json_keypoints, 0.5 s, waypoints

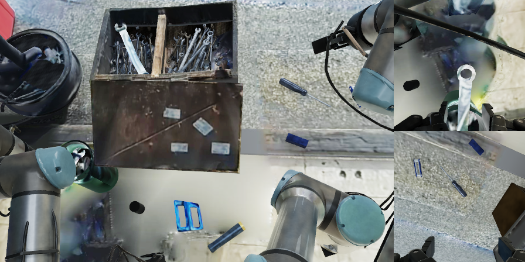R 375 -364 417, 48 1 -88, 0 100 1, 88. L 329 414 273, -8 6 -100, 52 86 1, 51. Camera 4 -7 1064, 38 1 -93, -28 -95 -13
{"right": {"points": [317.7, -365.1, 521.9, 375.1, -417.7, 415.9, 375.0, -310.1, 417.1]}, "left": {"points": [338.8, 406.8, 392.7, 347.8, 444.1, 273.5, 311.0, 383.2, 273.0]}}

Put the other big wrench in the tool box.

{"left": {"points": [337.4, 409.0, 348.2, 346.9, 446.6, 229.1, 309.8, 385.4, 228.4]}}
